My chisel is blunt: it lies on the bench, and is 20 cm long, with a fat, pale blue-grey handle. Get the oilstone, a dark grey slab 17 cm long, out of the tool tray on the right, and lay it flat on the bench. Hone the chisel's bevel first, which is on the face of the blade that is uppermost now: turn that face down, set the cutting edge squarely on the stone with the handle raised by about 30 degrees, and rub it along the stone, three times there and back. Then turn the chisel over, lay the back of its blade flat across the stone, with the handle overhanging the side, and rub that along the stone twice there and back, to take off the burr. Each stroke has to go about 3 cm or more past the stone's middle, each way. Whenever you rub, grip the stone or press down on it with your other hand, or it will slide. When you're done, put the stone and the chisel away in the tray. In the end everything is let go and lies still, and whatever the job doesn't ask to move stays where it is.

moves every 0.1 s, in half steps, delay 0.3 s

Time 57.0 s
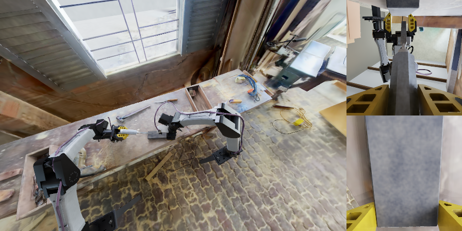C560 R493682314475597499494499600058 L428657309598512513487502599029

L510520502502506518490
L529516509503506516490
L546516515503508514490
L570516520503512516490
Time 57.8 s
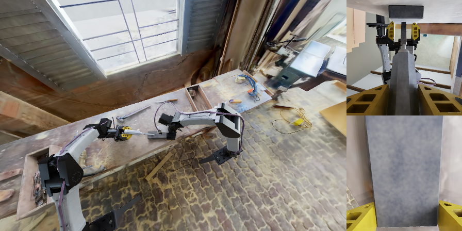C560 R493682314475597499494499600058 L434661310598517508492502600029

L567510533504502518490
L548510531504498517490
L536510530504496517490
L512512526507494515490
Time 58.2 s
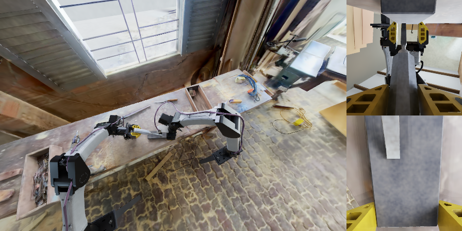C560 R493682314475597499494499600058 L448661311598518501499503600029

L492512521507492515490
L467514513508492514490
L449516506508490514490
L426516498506490513490
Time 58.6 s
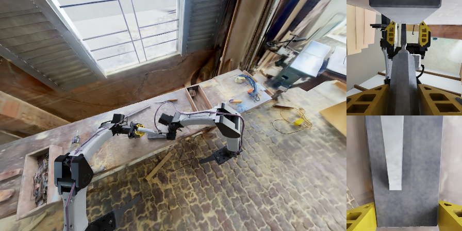C560 R493682314475597499494499600058 L454661313598519499500504600029

L404518494504488512490
L396516487503486514490
L400514482505488515490
L416512479505492515490
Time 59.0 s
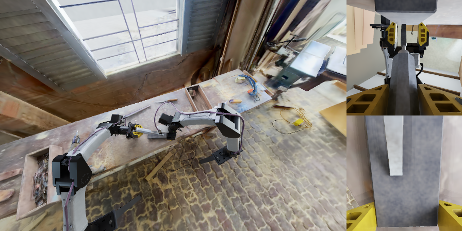C560 R493682314475597499494499600058 L448661312598518501498504600029

L428512475505494515490
L446510478503498514490
L459510483503500514490
L483510489503502514490
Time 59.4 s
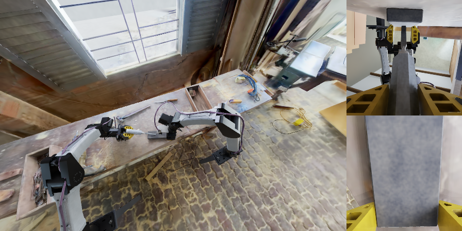C560 R493682314475597499494499600058 L433662310598519509490504599029

L501512498503504514490
L523512507503506514490
L539512515503508514490
L563514521503510514490
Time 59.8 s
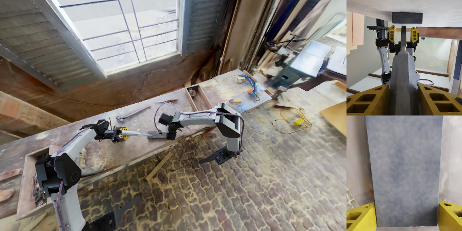C560 R493682314475597499494499600058 L428662308598520510489503599029

L581512528505510515490
L588512533505510515490
L587512537505506515490
L576510537505502515490
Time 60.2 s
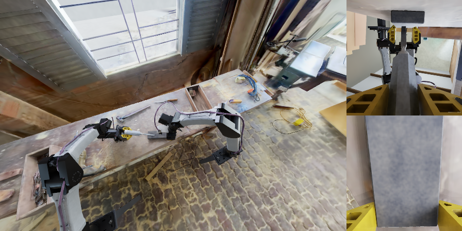C560 R493682314475597499494499600058 L434662309598520507492503600029

L567508538505500515490
L548510533504496517490
L534510530504496517490
L510510525505494515490
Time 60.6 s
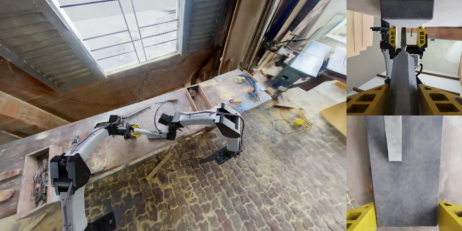C560 R493682314475597499494499600058 L448662312598521501498502600029

L490512520506492513490
L467514513508492514490
L449514506508492514490
L427516496506490513490
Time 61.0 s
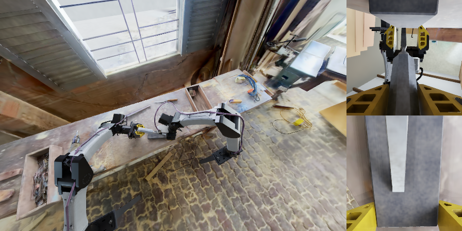C560 R493682314475597499494499600058 L453662313598521500499504600029

L405516492504488512490
L397514485506488513490
L400512477506490513490
L415512475503494514490
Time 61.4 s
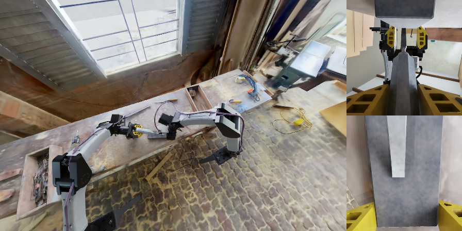C560 R493682314475597499494499600058 L448662312598521502497504600029

L427510473503496514490
L447508476503498514490
L459508483503500514490
L484510492503502514490
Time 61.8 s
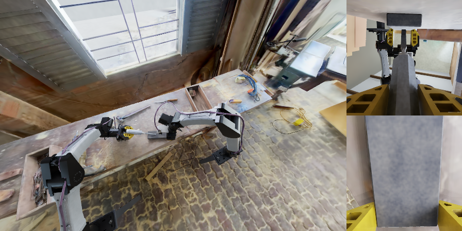C560 R493682314475597499494499600058 L433663310597521508491504599029

L499510497503504514490
L523510507504506512490
L540510513504506512490
L562510523504508512490
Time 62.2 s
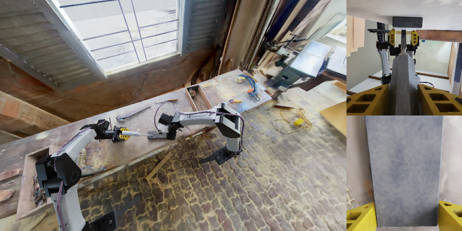C560 R493682314475597499494499600058 L428663308597522510489503599029

L581512528503510514490
L589510531503508514490
L587508537505506515490
L575506539507502515490
